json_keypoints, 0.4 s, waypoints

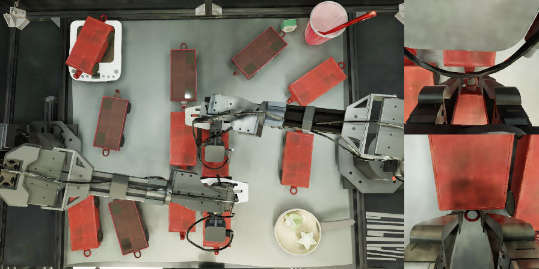R 103 -20 40, 0 1 -100, 0 100 1, 20. L -75 -24 58, 0 -2 -100, 2 -100 2, 21. Camera 2 -6 850, 7 3 -100, 0 -100 -3
{"right": {"points": [102.9, -21.9, 160.4, 102.8, -40.4, 40.2, 103.0, -0.5, 40.7]}, "left": {"points": [-74.9, -21.9, 178.4, -74.5, -44.4, 58.8, -75.2, -3.5, 58.1]}}

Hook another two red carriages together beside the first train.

{"right": {"points": [102.9, -21.9, 160.4, 102.9, -30.5, 40.3, 103.0, -10.5, 40.5]}, "left": {"points": [-74.4, -19.6, 165.7, -73.9, -30.2, 45.8, -74.2, -10.2, 45.7]}}
